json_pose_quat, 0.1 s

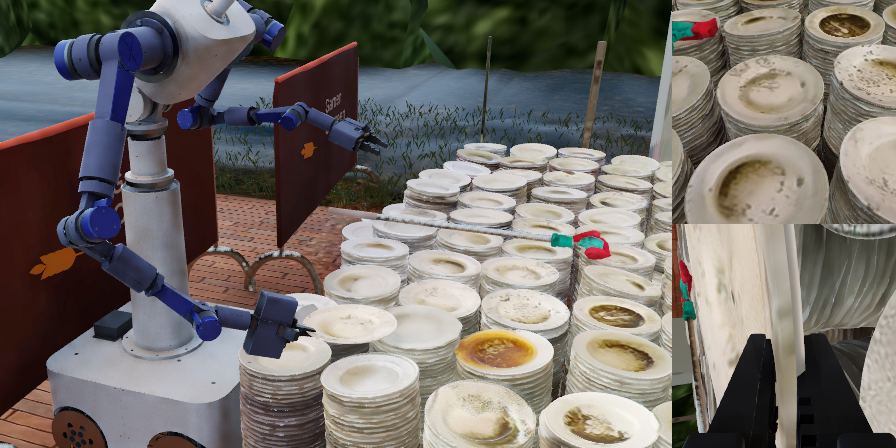R 404 -225 555, 68 63 -37, -23 -29 -93, 4. L 383 433 858, 93 0 -36, 0 -100 -2, 82. Camera 995 -1688 1411, -32 88 -34, 94 34 0
{"right": {"position": [0.404, -0.225, 0.555], "rotation": [0.508, -0.767, 0.310, -0.239], "gripper": 0.004}, "left": {"position": [0.383, 0.433, 0.858], "rotation": [0.005, -0.825, 0.006, -0.566], "gripper": 0.082}}

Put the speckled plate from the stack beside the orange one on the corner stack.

{"right": {"position": [0.296, -0.271, 0.535], "rotation": [0.488, -0.782, 0.308, -0.233], "gripper": 0.000}, "left": {"position": [0.383, 0.434, 0.855], "rotation": [0.006, -0.825, 0.005, -0.566]}}
